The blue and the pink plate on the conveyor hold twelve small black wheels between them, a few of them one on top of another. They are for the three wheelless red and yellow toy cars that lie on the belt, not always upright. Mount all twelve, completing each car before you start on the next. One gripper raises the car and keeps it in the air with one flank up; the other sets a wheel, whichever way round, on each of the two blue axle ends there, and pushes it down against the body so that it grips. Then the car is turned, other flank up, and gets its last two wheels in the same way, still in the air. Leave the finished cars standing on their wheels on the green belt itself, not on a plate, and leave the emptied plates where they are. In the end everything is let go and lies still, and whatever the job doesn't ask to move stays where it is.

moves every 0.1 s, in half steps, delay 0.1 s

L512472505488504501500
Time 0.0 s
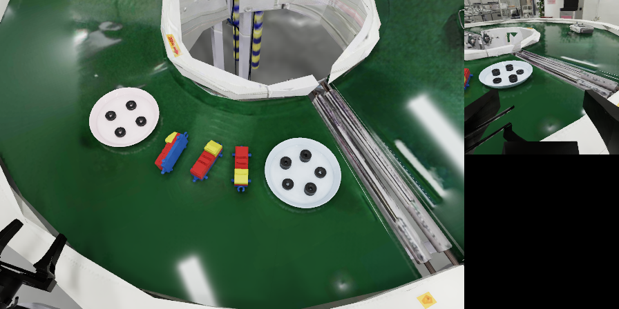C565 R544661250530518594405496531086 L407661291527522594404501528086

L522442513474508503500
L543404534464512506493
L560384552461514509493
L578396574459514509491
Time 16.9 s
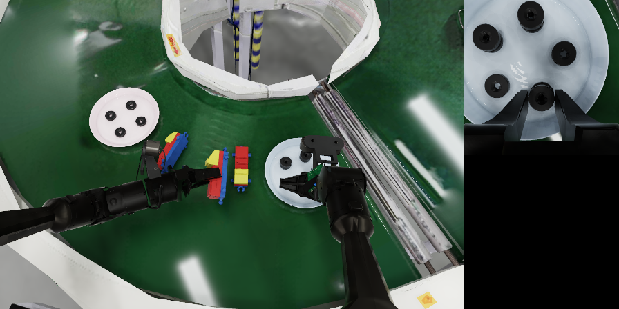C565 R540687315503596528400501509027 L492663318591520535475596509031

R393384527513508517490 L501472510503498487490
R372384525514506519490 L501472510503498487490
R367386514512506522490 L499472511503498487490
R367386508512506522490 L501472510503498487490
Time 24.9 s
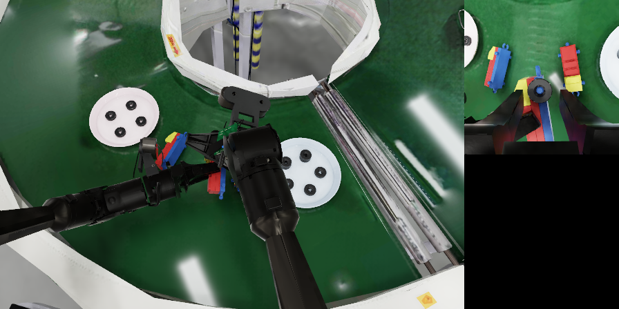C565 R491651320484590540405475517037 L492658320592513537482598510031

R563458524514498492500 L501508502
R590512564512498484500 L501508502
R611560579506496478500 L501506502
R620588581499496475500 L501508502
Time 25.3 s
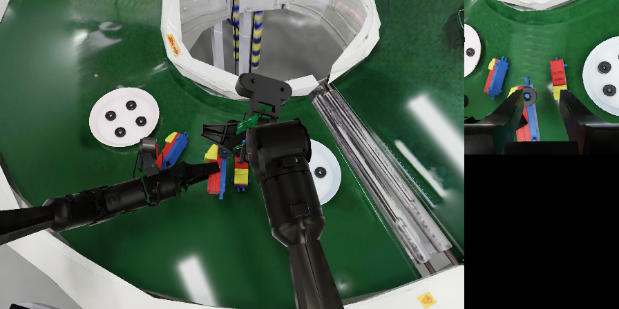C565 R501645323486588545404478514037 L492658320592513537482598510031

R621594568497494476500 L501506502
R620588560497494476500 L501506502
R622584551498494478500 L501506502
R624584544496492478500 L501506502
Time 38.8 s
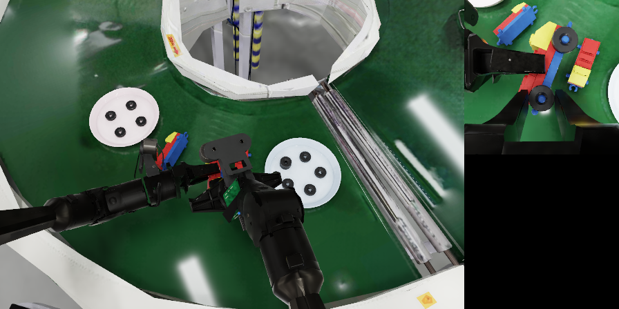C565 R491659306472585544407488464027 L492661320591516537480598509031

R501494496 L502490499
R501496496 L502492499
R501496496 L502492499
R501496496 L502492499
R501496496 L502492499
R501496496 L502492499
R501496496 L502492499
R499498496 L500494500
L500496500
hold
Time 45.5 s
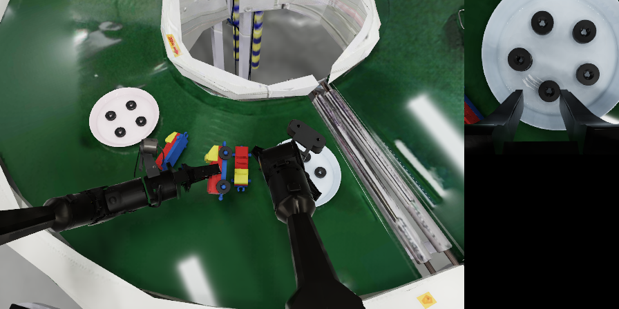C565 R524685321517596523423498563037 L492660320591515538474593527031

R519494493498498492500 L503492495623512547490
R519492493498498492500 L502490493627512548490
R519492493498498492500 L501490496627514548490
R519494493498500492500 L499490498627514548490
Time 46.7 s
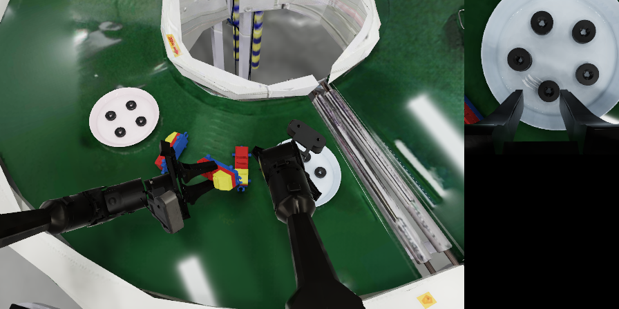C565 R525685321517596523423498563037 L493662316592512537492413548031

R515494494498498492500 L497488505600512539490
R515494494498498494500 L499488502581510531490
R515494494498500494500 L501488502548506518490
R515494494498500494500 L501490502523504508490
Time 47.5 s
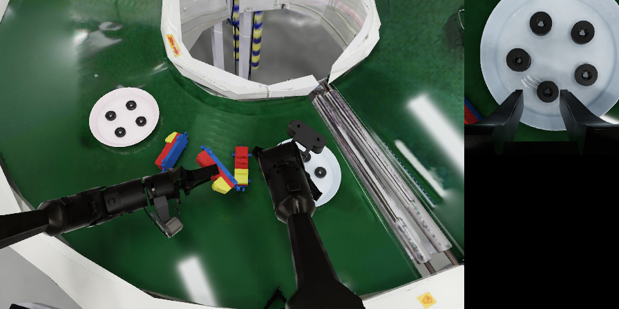C565 R525685321517596523423499563037 L492663317593514535519403488031

R515494494498500494500 L499486504
R515494494498500494500 L499488504
R515494494498500494500 L499488504
R515494494498500494500 L499486504
R515494494498500494500 L499486504
R515494494498498494500 L499488504
R515494494498498494500 L499488504
R519504493 L499486504
R523512492 L499488504
R523510494 L499486504
R524510496501502496500 L499488504
R522512496 L499488504
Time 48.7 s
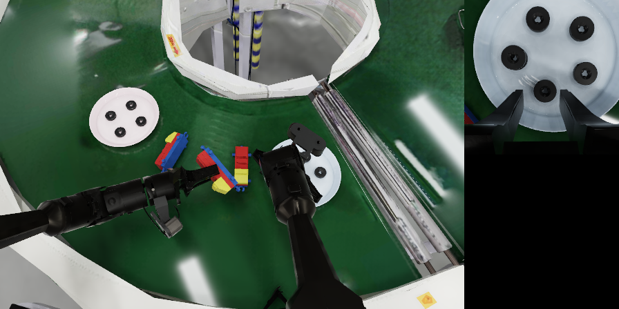C565 R525687320517596522422499563037 L492663317593514535519403488031

R522514496 L499488504
R522510498 L499488504
R520510499 L499488504
R520514499 L499488504
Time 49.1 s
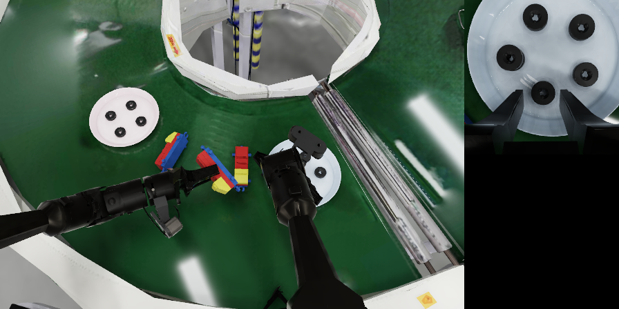C565 R526689320517596523423499563037 L492663317593514535519403488031

R520518497 L501490504
R518514497 L501494502
R518510497 L501496502
R518504497 L501496502
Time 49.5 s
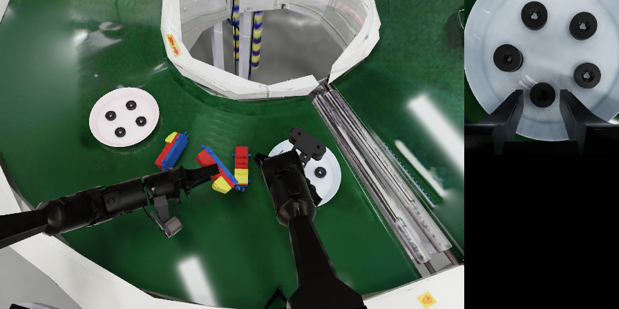C565 R526691320517596523423499563037 L492662317593513534518402488031

R518502497 L501496502
R517502495 L499496502
R517504495 L499496502
R517502495
R518502497
R518502497
R518502497
R518502497
R518502497
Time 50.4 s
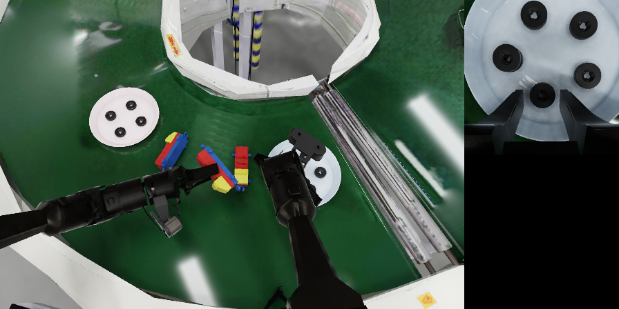C565 R526691320517596523423499563037 L492661317593513534518402488031

R515502496
R510500497
R504500499
hold
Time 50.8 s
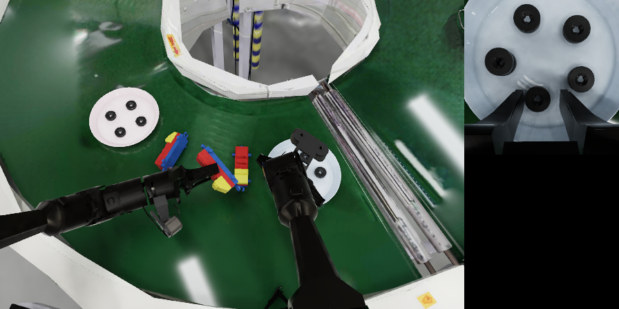C565 R528691319519596523423500563037 L493661317593513534518402488031

hold
R498500501
R494502502
R490502503
R487504504
R487502504
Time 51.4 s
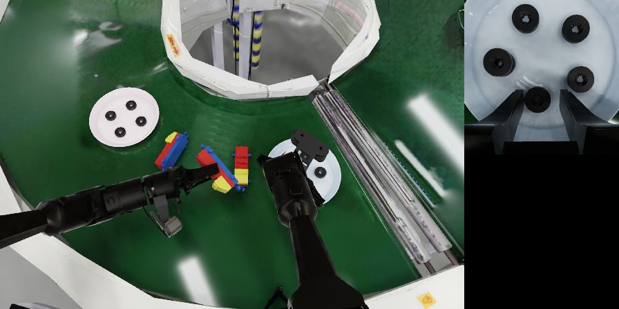C565 R528692319519596522423501564037 L493661317593513534518402488031

R489498505
R491498505
R491498505
R490498503
R490498503
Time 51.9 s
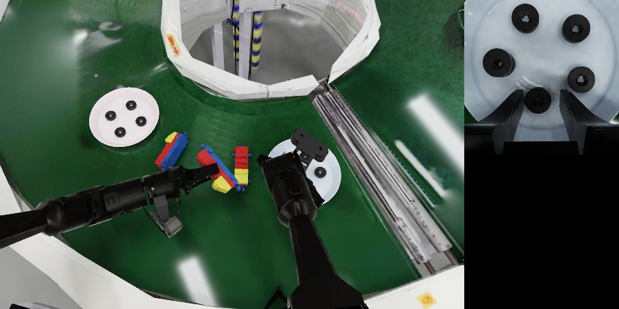C565 R528692320520596522424501564037 L492661317593513534518402488031

R492498502
R492498502
R492498502
R492498502
R492498502
R494498502
hold
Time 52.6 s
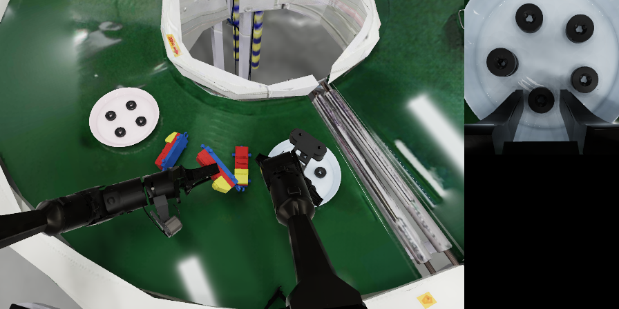C565 R527692320520595523423501564037 L492661317593513534518402488031

hold
hold
hold
hold
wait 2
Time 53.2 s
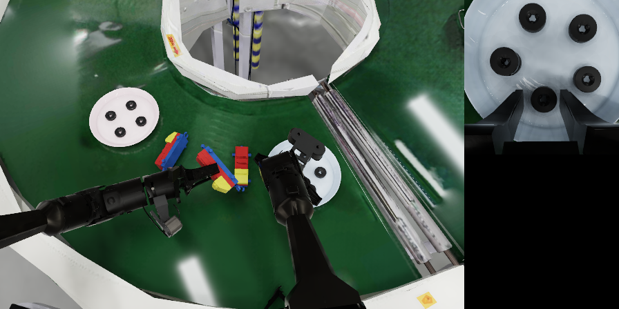C565 R527692320519595523423501563037 L492661317593513534518402488031

hold
hold
R502500499500500500463
R502500499500500500463
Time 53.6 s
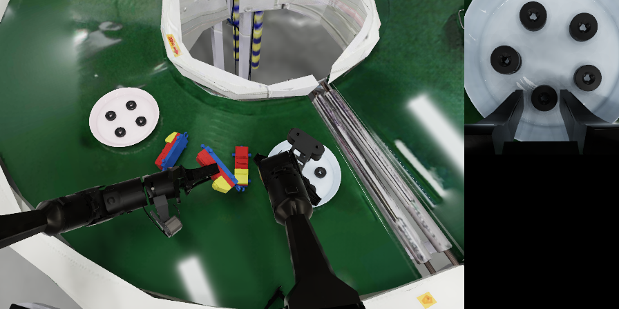C565 R526692320519595523423501563032 L492661317593513534518402488031

R502498499500500500474
R502498499500500500474
R500498500500500500474
hold
R501474496
R500450492499500502490
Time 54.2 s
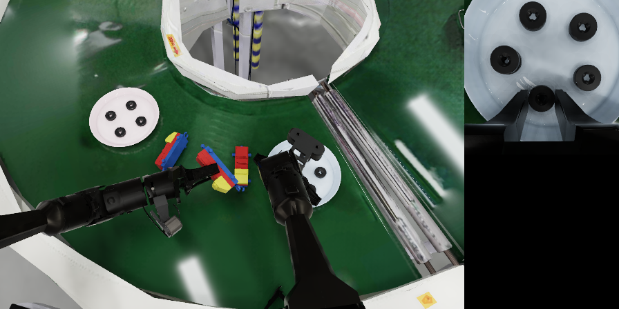C565 R527692320520596522423501564027 L492661317593513534518402488031

R479418500503492503490
R457390510510484508490
R435374514517474510490
R421368514522468511490
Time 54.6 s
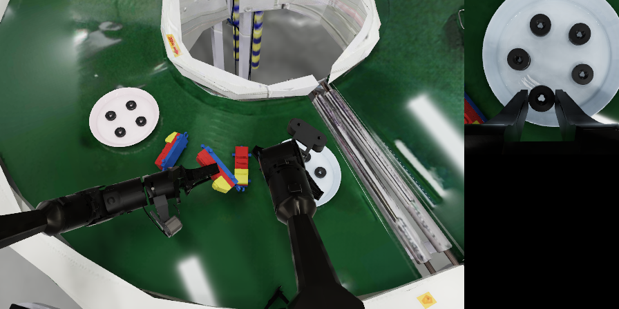C565 R524680321517595525421498561027 L492661317593513534518402488031

R415366507524464510490
R414366505525462510490
R402374500525456510490
R393382496524452510490
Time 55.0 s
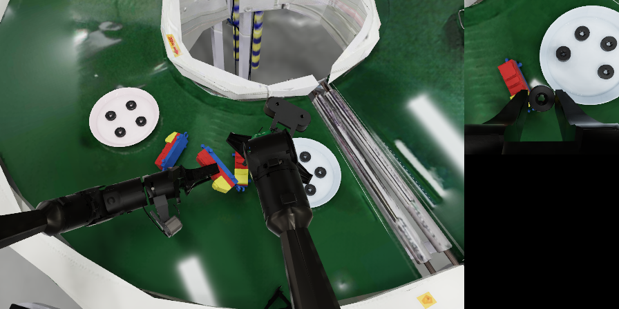C565 R510660322506593537411488544027 L492661317593513534518402488031

R378402494519446509490
R369418493515440508490
R385454503515450508490
R407486515512464507490
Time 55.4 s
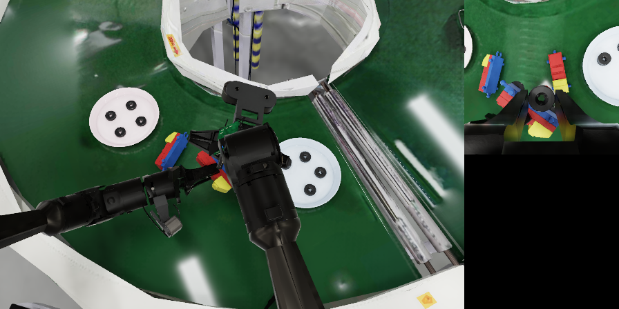C565 R493645319490589544403482516027 L492661317593513534518402488031

R442518524508482506490
R465532532506492507490
R484516525505496505490
R494502514505498505490
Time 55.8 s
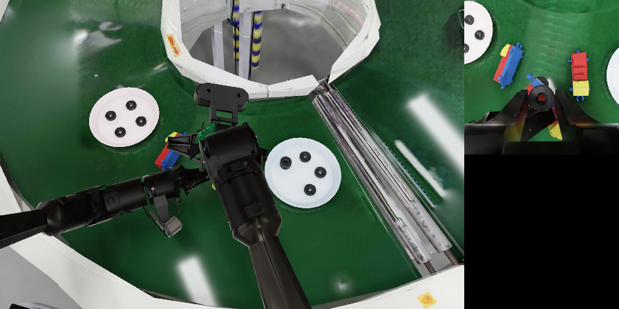C565 R485649320485589543402481505027 L492661317593513534518402488031

R494492510505498505490
R494488510505500505490
R494488510506500507490
R494488510506500507490
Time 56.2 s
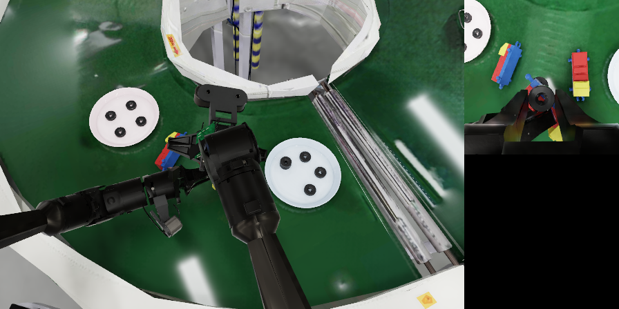C565 R485650321486590542402482505027 L492661317593513534518402488031

R492488510508500506490
R494488510508500506490
R492488510508500506490
R493484512508498506490
R493482512508498506490
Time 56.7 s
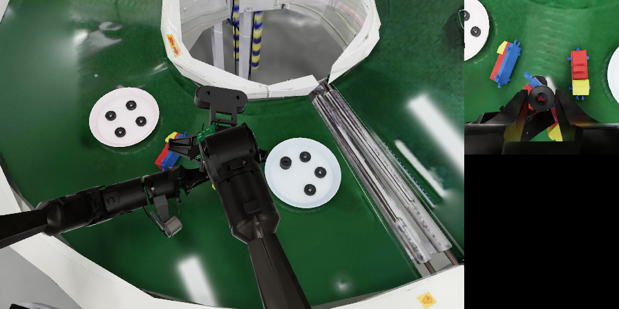C565 R485651320486590541402482505027 L492661317593513534518402488031

R493482512508500506490
R493482512508500506490
R493482512508500506490
R493484512508500506490
R493484512508500506490
R493484512508500506490
R493484512508498506490
R493484512508498506490
R495486512508500506490
R494486510508500506490
R494486510508500506490
R494488510505500505490
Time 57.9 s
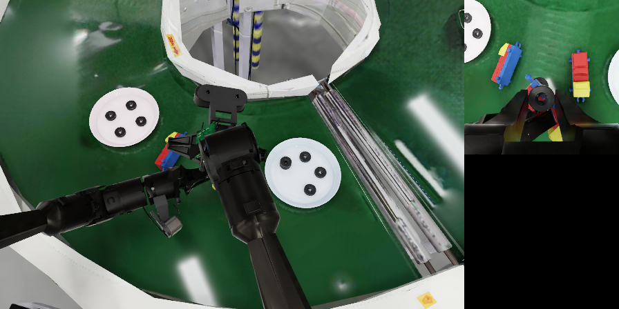C565 R485650321485589542402482505027 L492661317593513534518402488031

R494486508505500505490
R494486508505500505490
R496488507505500505490
R496488507505500505490
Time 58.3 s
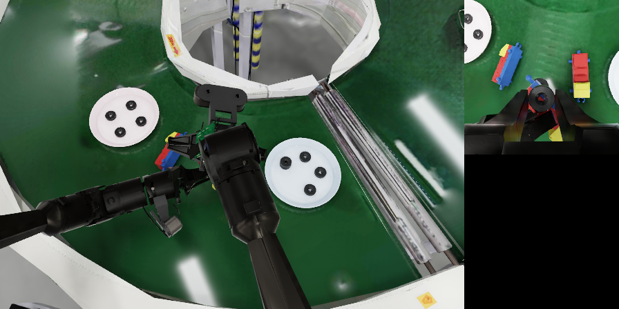C565 R485650321485589543402482505027 L492661317593513534518402488031

R496488507505500505490
R496488507505500505490
R496488507505500505490
R495490505505500505490
R497492505
R499494502
R500494500
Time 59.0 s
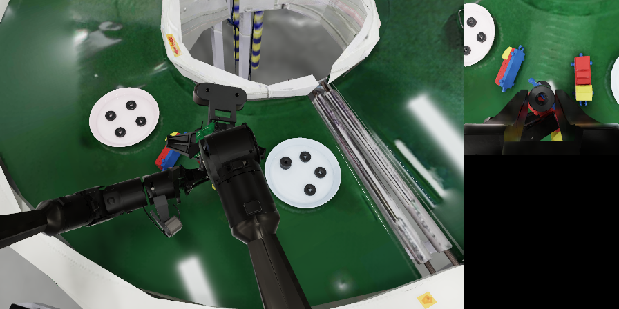C565 R484649322484588544402480504027 L492661317593513534518402488031

R500496500
R500496500
R500496500
R500496500
R500496500
R500496500
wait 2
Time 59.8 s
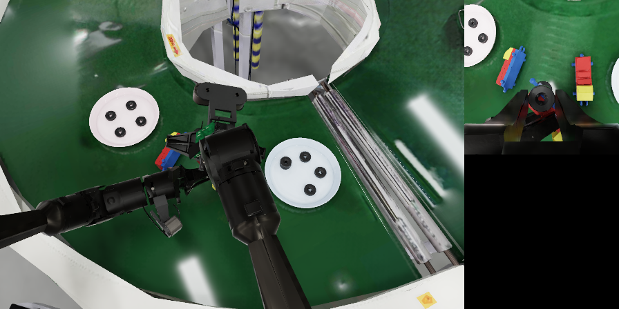C565 R484649322484588545402480504027 L492661317593513534518402488031

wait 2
R500506500498500501490
R500512500
R498514501496500499490
R498516501
R498520501495498497490
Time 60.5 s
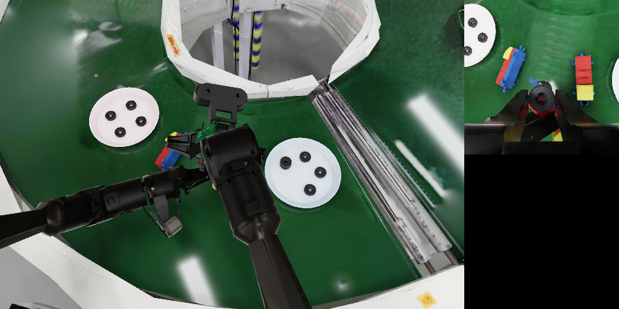C565 R484649322483588544402479504027 L492661317593513534518402488031

R496522501
R498520501
R498518501
R498516501
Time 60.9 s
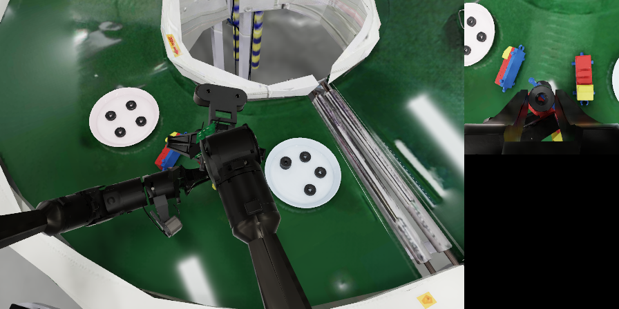C565 R484650322484588544402480504027 L492661317593513534518402488031

R498516501
R498514501
R498512501
R498506499
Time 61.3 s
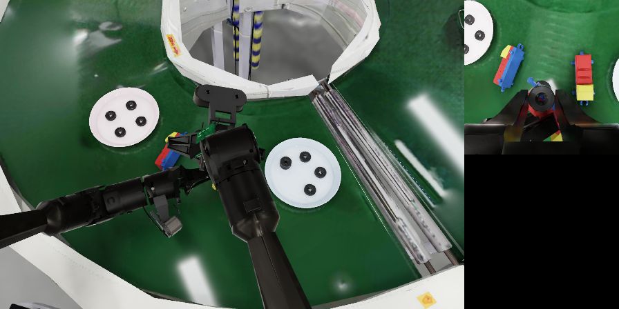C565 R484651322484589543402480504027 L492661317593513534518402488031

hold
hold
hold
hold
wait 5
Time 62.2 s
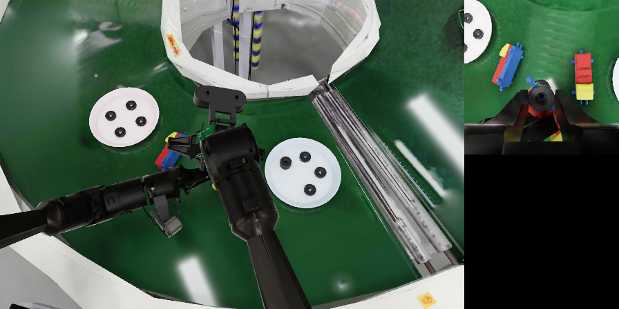C565 R484652322484589542402481504027 L492661317593513534518402488031

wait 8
R501504502
R499506502
R499508502
R499510502498500501490
R497514505
R497518505496500499490
R495518505
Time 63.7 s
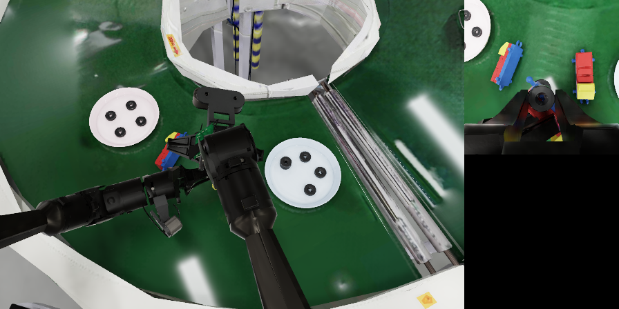C565 R484654322484590541402481504027 L492662317593513535518402489031

R497522503
R496524501496500499490
R496526501496500499490
R496520501
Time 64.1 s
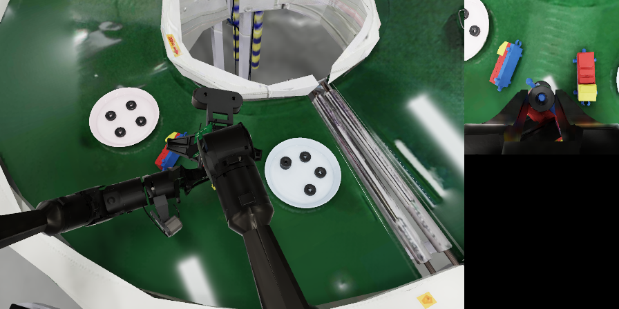C565 R483655323484590540402481504027 L492662317593514535519402489031

R498518501 L502496499
R498518499 L501496498
R498518499 L501496498
R498518499 L502494499
R499512498 L502496499
R501508498 L501496498
R501504498 L501494498
R503500495498500501490 L501496498
R503500495 L502496499
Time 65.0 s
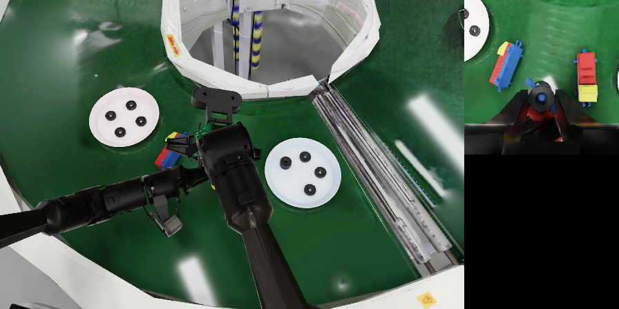C565 R483656323484590540402481504027 L492662317593514535519402489031

R501502496 L502496499
R501502496 L502496499
R503502497 L501496498
R503502497 L501496498
R501502496 L502496499
R503502497 L502496499
R503502497 L502496499
R503502497 L501496498
R503502497 L501496498
R503502497 L502496499
R503502497 L502496499
R503502497 L502496499
R502502493500502500514 L500496500
R502500491500502500511
R502498493500502500508
R501496498
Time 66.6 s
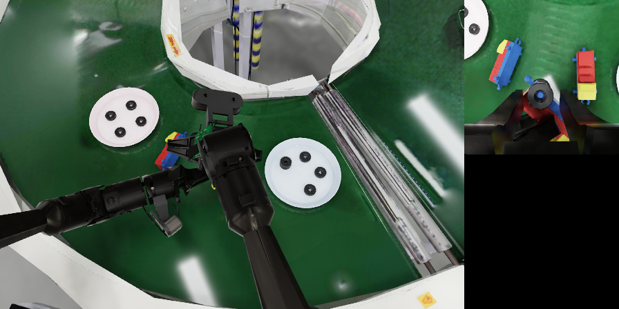C565 R483656322484590540402481504037 L492662317593514535518402489031

R502492499
R504490499
R509468489502502501500
R515444479
R522422475509500504500
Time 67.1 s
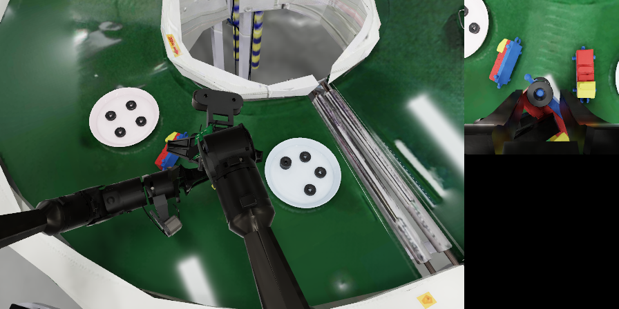C565 R484654321485591539402482504037 L492661317593512534517402488031

R525404479514498505500 L498504501
R561438512519480493500 L500504500
R597482544519462480500 L500504500
R619528563517452472500 L499504502
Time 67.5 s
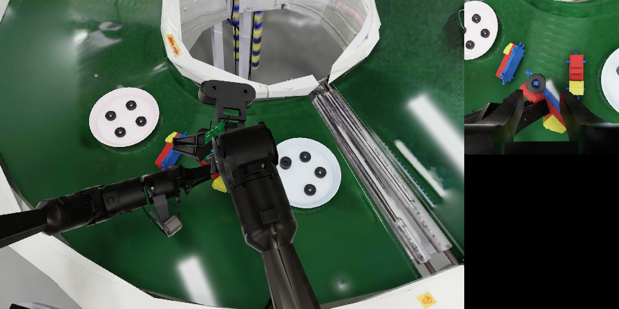C565 R490643319482588544402482496037 L492661317593512534517402488031

R622556568512452470500 L499504502
R605592558503458474500 L499504502
R591612550497462480500 L498506501
R582620540494466485500 L499506502
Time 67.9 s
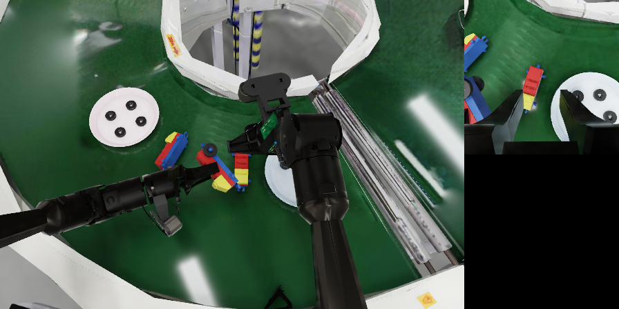C565 R511653328484589543405497470037 L493661317593512534517402488031

R577622533490468488500 L499506502
R568614523492474492500 L499506502
R558606515495478495500 L498506501
R532578510500488500500 L498506501
